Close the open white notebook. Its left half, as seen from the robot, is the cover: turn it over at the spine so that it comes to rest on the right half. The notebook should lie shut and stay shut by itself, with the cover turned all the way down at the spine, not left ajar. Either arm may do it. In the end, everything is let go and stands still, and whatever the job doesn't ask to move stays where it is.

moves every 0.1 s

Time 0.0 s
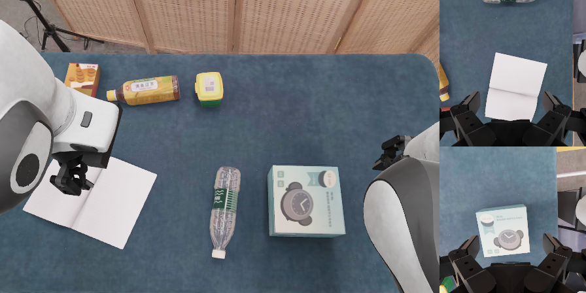C569 R572633277502600500488500401085e555549159 L446634293499600500485500401085e431548177

R485503500 L496504503498500500500
R471506501 L491507507496501501500
R461508501 L488510510494501501500
R477505501 L493505507496501501500
R479505501500502501500 L493505506497501501500
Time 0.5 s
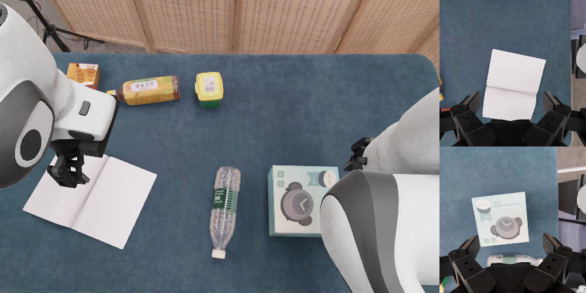C569 R559636277502600500488500401085e555549159 L442638296497600494484493402085e432545185

R473507501 L490506506496501502500
R462509501 L487511510494501501500
R474507502 L491507509495501501500
R477506502 L492506507496501501500
R472508502 L490507506495501501500
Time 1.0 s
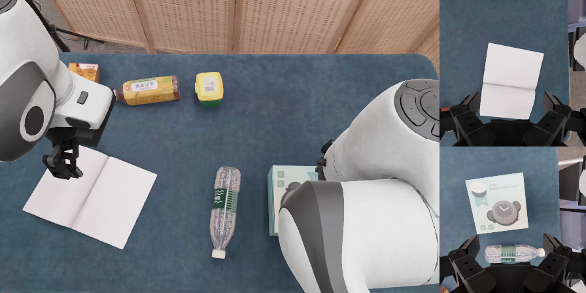C569 R547639277501600499486500401085e556548161 L438641299495599487482486403085e433543193

R461510502500501500500 L487511509494501501500
R474506502 L490508509496501501500
R478506503 L493506507496501501500
R473507502 L491507506495502501500
R462511502500501500500 L487512510493502502500
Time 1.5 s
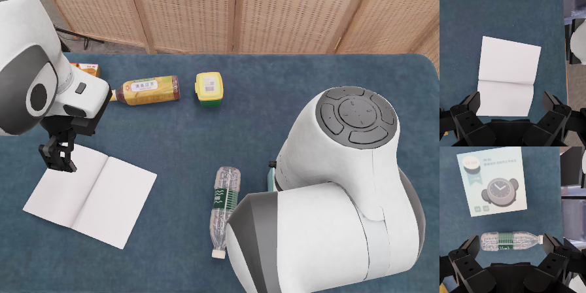C569 R530643278501600499486500401085e555546166 L433647303493597477480476405085e434541205

R474508501 L491508509496501501500
R477507502 L493506507496501501500
R472508502 L491507506496501501500
R461511502500501500500 L487513509494501502500
R474509502 L491510508496501501500
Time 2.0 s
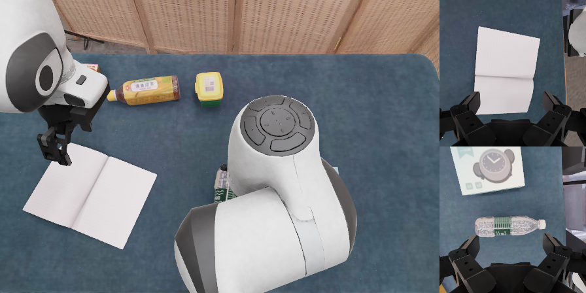C569 R515648278501600499484500401085e553544173 L428652307490595469479468408085e434541218

R478508502 L492507507496501501500
R473509502 L491507506495501501500
R462513501500501500500 L488512509493501501500
R474510502 L492510508495501501500
R478509503 L492507507496501501500
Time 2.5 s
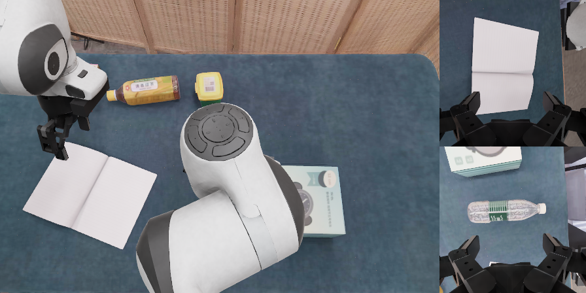C569 R502652279501600499483499401085e551542182 L424656311488592462478460411085e435542229

R474510503 L491508506495501501500
R463514501501501500500 L489513509494501502500
R476510502 L492510508496501501500
R479509502 L494507506496501501500
R474512502 L492508505495501501500
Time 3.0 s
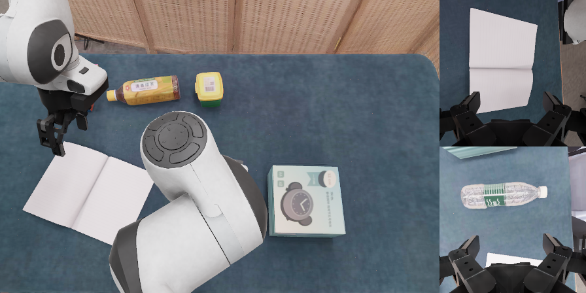C569 R488657279501600500482500402085e548542191 L420661314485588455478453415085e435545238

R463517502 L489515509494501502500
R477512503 L492512507496501501500
R481510504500501500500 L493508505496501501500
R475513502 L492508505495501501500
R464520501 L490515508493502501500
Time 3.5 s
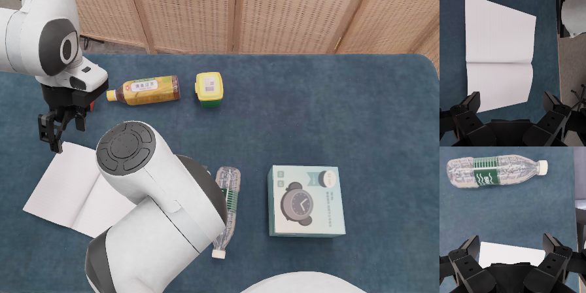C569 R474665279501600500481500402085e545542205 L415667317482583448477445420085e435549248

R476514503500501500500 L494512507495501501500
R480513504 L494509505496501501500
R476515502 L493509505496501501500
R467522500500501500500 L491516507494501502500
R478516503 L494513506495501501500
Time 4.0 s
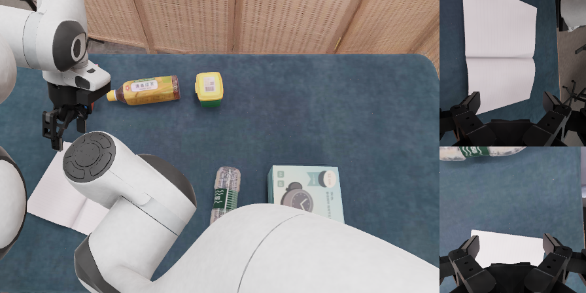C569 R462672280501600499480500402085e543546221 L412674319480579442477438425085e435555258

R481514504 L495509505496501501500
R478518502 L495510504496501501500
R470526500500501500500 L493517505494501502500
R480520503 L495514504495501501500
R484517505 L496510504496501501500
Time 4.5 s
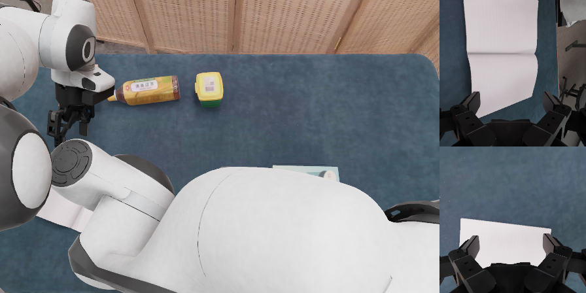C569 R451682281501600499479500402085e537554235 L410681321477573435477431431085e436563268

R481521502 L496510503495501501500
R476529500500501500500 L496517503494501501500
R483523503 L497515504496501501500
R490516505 L498507503497501501500
R492513502 L499503501
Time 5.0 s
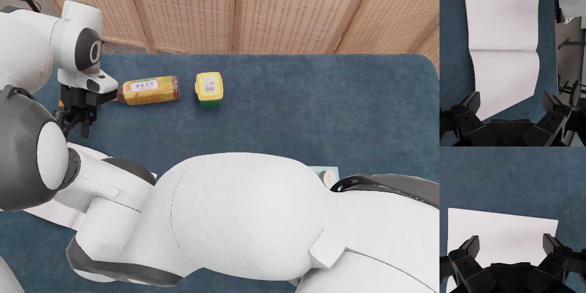C569 R443692281501600499478500402085e530561242 L408686322475568431477426436085e436569273

R491518499 L499507500497501501500
R493515502 L499508500
R495510503 L500505501498500501500
R496508501 L500503502
R495508500 L500503501498500500500
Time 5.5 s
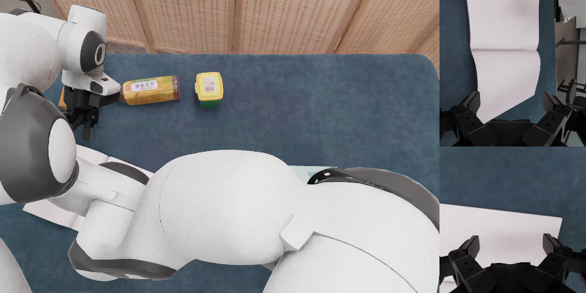C569 R440698281501600499478500402085e527566245 L408689322474565429478424439085e436572276

R496508502501501501500 L500503501
R496508502 L500503500
R497508501 L500504501499500500500
R497506500 L500503500
R498502501
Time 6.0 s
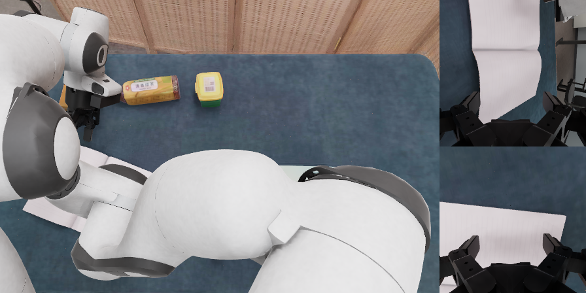C569 R439701281500600500477500403085e525568246 L408691322473564428477423440085e436574277

hold
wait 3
R500506501 L501507500
R500512501 L501515500
R500515501 L500520499500501500500
R499512501 L499519498
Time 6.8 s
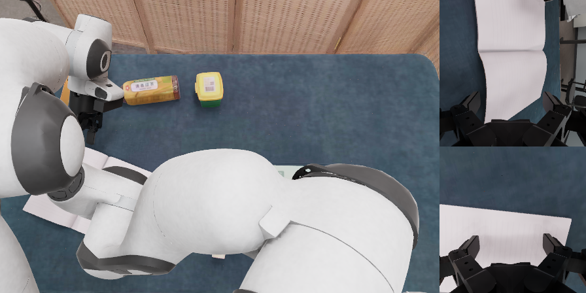C569 R439705281500600500477500403085e524570247 L408696322473564428477423441085e436576279

R499507502 L498511495
R499507501 L497507492
R499508500 L496504490
R499508500 L496501491
R499504501 L495500490
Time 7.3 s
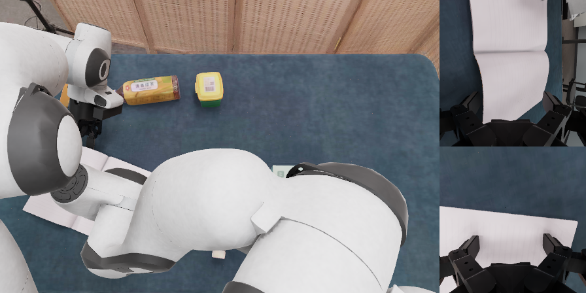C569 R439708281500600500477500403085e523571248 L407698318473564428477423441085e436575278

R499502501 L495501490
R499502501 L499497494502496505500
L502493497504492510500
L505490500504492511500
L506491499503492509500
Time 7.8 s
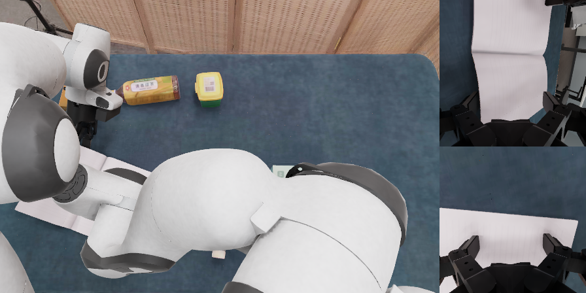C569 R439708281500600500477500403085e523571248 L408695316472564428493424435085e437572276

L504494498503493507500
L503495498503494507500
L503493498503494507500
L505494499502494507500
L503495499502494506500
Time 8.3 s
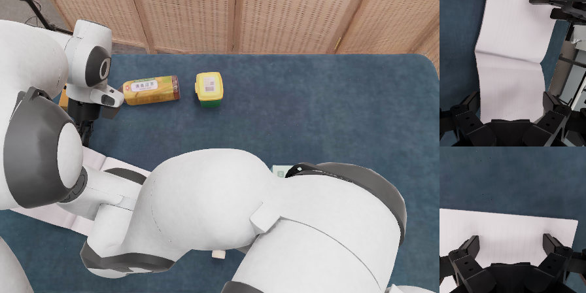C569 R439708281500600500477500403085e523572248 L409693316473564428510428432085e439570274

L501498500501497503500
hold
hold
hold
L503495500502495506500
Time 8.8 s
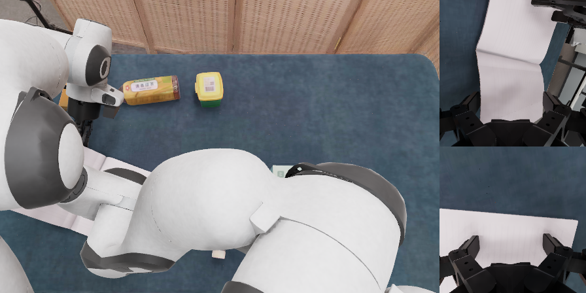C569 R439708281500600500477500403085e523572248 L410692316473564428514429431085e439570274

L507490501505490512500
L510487503506488513489
L510488503507488513489
L507490502507487513487
L509489502507488512494
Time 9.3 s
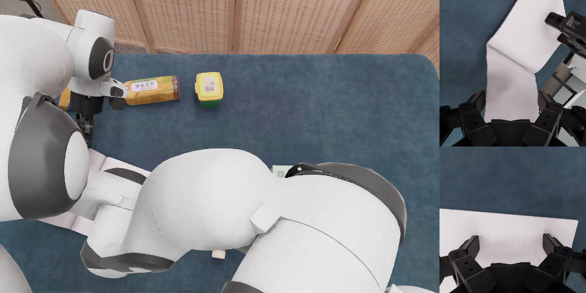C569 R439708281500600500477500403085e523571248 L414686317473566430545444430070e442567271

L511489502508488512489
L510490502508487512493
R501490500 L509492501509487511488
R502480500 L509492500510487510493
R506467499 L509492499510489508489
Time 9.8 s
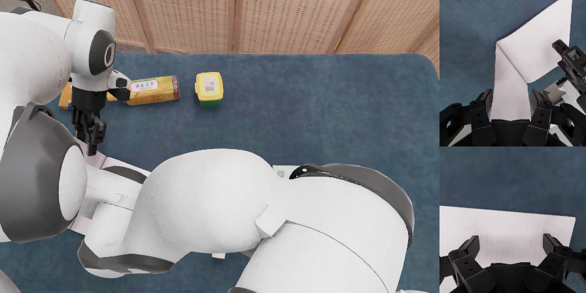C569 R439706282500600501477501403085e524570247 L419682318475571434568464436053e444562267

R511462497 L510493498509490507494
R512467497 L507496498507492505500
R516471497 L508497497507492505495
R521472497 L509497497509491505495
R524471497 L510496496509492505495
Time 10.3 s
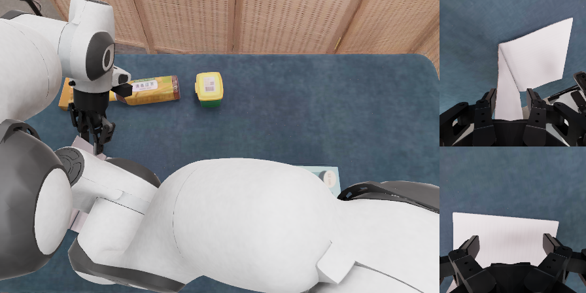C569 R446688282500600501477501403085e532558238 L424679317478579442582483445042e444556259

R526472497 L507497494509493504500
R527475495 L505498494509493505500
R529476496 L503499494510492505500
R529476496 L504499492510493505494
R529476495 L504499491511494504494
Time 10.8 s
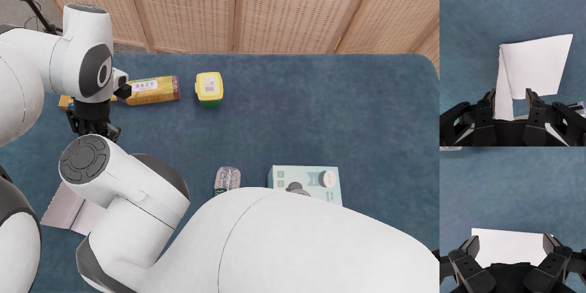C569 R460676281500600501477501403085e541548224 L427677315479586453589498455037e442550249

R529478495 L504499490511495505500
R530478496 L505500488511496505500
R530479495 L507503487511497506500
R530479495 L509504486512497506500
R530479495 L509505486512499507500
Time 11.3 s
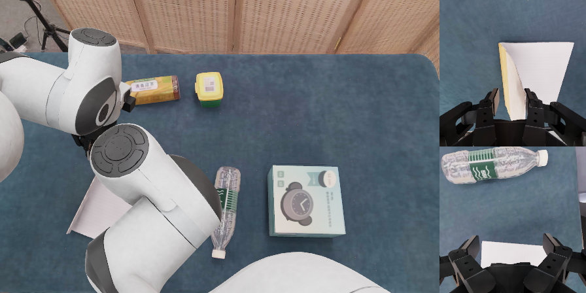C569 R474665280500600501477501403085e546543206 L430678308473591469592514463035e439544236

R530479496 L510506486511500508500
R530480496 L510509487510500508500
R530480496 L513511489509501508500
R530479495 L514513491508501508500
R530479495 L516513491508501509500
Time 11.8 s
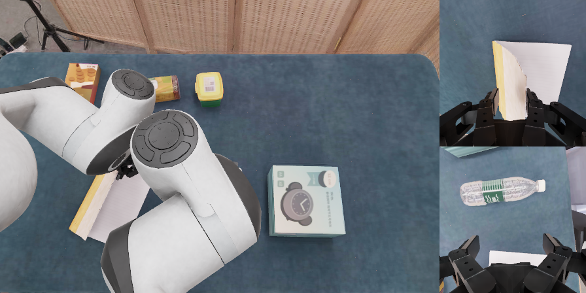C569 R489654279500600501477501403085e549542189 L437683302460590484588533466035e439543231

R530480495 L515515493506501508500
R529481495 L513515495505501508500
R529480496 L512516497504500507500
R529479495 L512515498504501507500
R529480495 L511514498503500506500
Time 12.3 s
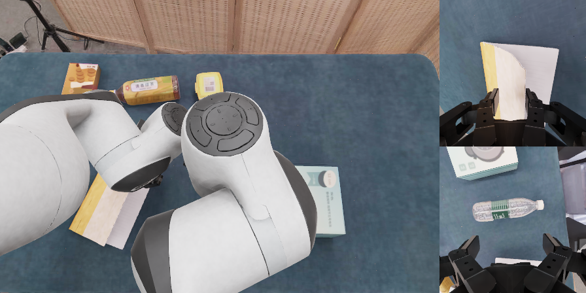C569 R504643278500600501477501403085e553543175 L443691299449585491583546468035e445545236

R528482495 L509513499503500505500
R528481496 L508512499501500503500
R527482496 L507511499
R522486497 L506509500
R510494497 L510506498
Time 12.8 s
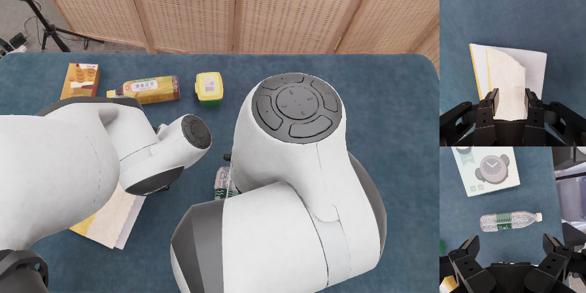C569 R516635277500600501477501403085e556546166 L447696298446584492581550469035e450547241

R502500498 L514503496
R500501498 L515498495
R500501498 L510494497
R500501498 L506492499
L503495499
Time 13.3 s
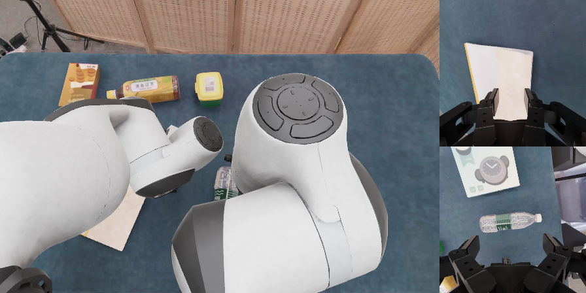C569 R516635277500600500477500403085e556546166 L452694297446584493581550469035e451547239

L503496498
L502495498
L503492499
L502491499
L502494499
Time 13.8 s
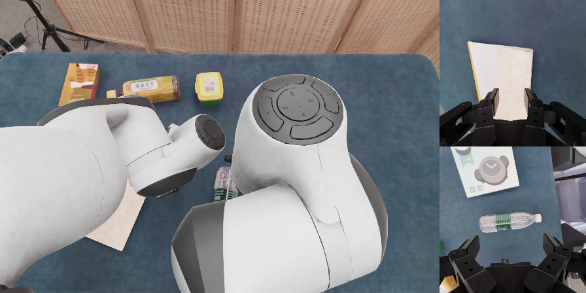C569 R516635277500600500477500403085e556546166 L453691296446584493581550469035e449546237

L501497499
hold
hold
hold
L501487499499500496515
L501474499498500493515
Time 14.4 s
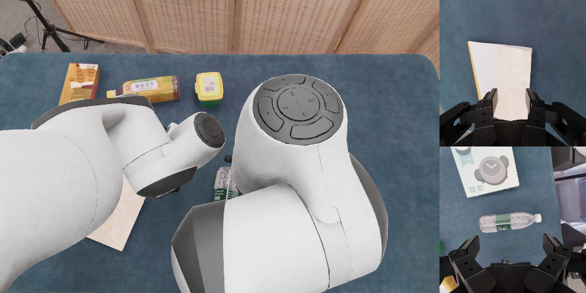C569 R516635277500600500477500403085e556546166 L453688296448585492582547468043e447545234

L499464499497500490529
L498467499496500491520
L500471499496500491533
L501470500496500491527
L501468500497500491519
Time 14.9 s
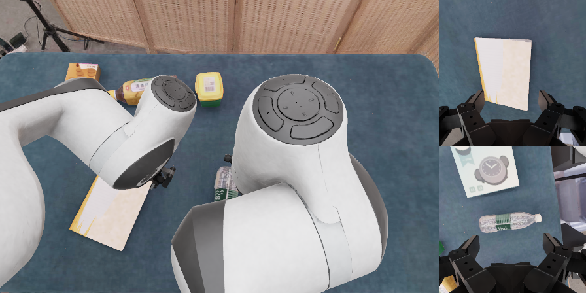C569 R516635277500600500477500403085e556546166 L454671296463592487589530466078e436541219

L499468499496500491511
L500482499498500495500
L500495500
L500504500
L500502501
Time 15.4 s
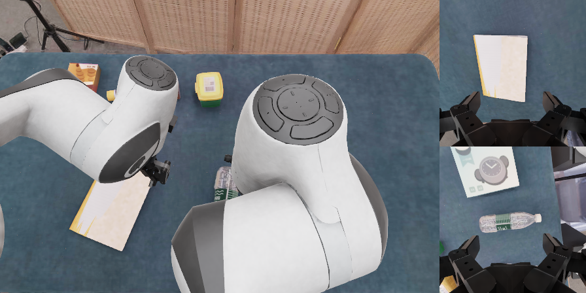C569 R516635277500600500477500403085e556546166 L454665295469594484591524465085e432541213

L499499502
L499500502
hold
hold
hold
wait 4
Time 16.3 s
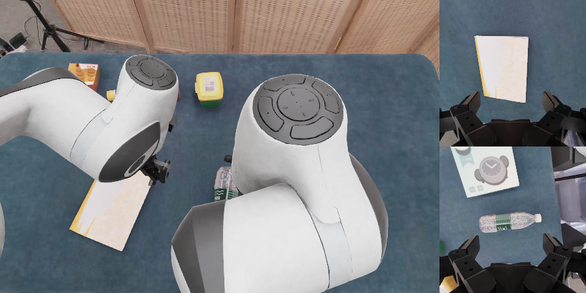C569 R516635277500600500477500403085e556546166 L454665296469594484591524465085e432541214

hold
hold
hold
hold
hold
